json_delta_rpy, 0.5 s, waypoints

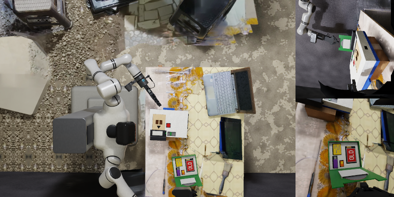R 430 -353 178, 22 18 -96, 97 10 24, 0. L 249 135 91, 59 -80 -9, -9 5 -99, 55. Camera 201 215 1998, -1 -3 -100, 100 0 -1

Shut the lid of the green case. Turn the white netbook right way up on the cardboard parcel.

{"right": {"position": {"x": 0.8, "y": -12.6, "z": -2.9}, "rotation": {"roll": 0.0, "pitch": -0.1, "yaw": -0.3}}, "left": {"position": {"x": -9.2, "y": -16.0, "z": -7.5}, "rotation": {"roll": -2.0, "pitch": -4.1, "yaw": -0.2}, "grip": 0.90}}
